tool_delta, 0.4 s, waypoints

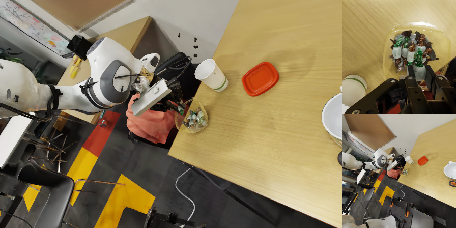R -400 491 503, 0 100 -1, -98 -1 -20, 20. Camera 604, -53 60 60, 74 67 0

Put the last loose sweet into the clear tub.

R499499521500499500480
